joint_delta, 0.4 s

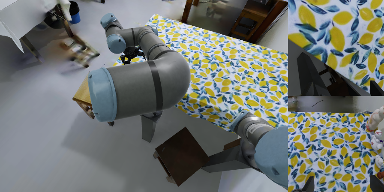R joints 77 -126 111 -103 -84 -14, 370 -226 1163, 50 -1 -87, 2 -100 3, 88. L joints 129 -118 141 -107 -115 -1, 171 471 871, 19 -38 -90, 62 -67 42, 88. Camera -374 164 1557, 44 22 -87, 45 -89 0

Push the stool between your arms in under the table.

L812770565395489608500
